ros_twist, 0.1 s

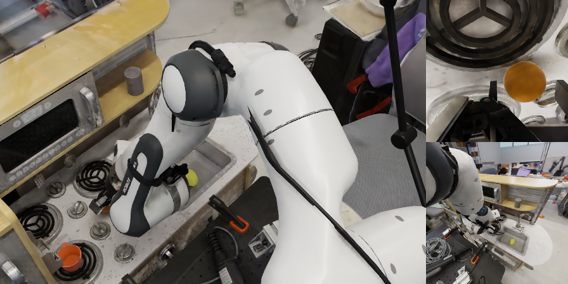R 629 23 33, 44 22 -87, -18 97 15, 62. Camera -49 306 1073, 46 -46 -76, -71 -71 0

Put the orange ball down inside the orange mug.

twist: {linear: {x: -0.004, y: 0.002, z: -0.003}, angular: {x: 0.04, y: -0.02, z: 0.01}}
gripper: {position: 0.021}
